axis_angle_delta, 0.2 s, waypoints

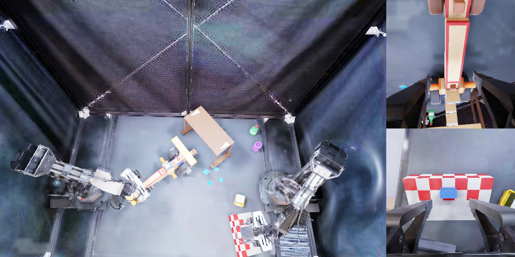R -191 -281 82, -6 35 -93, 98 17 0, 58. L 13 185 130, 28 -28 -92, 74 68 1, 57. Camera -228 6 1245, 42 -3 -91, 1 -100 3

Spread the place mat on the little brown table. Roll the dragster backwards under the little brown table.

right rotation: 0.91 0.00 0.41 0.1; gripper: 5.8
left position: -1.9 3.7 -2.7; rotation: -0.69 -0.58 -0.44 6.1; gripper: 5.7
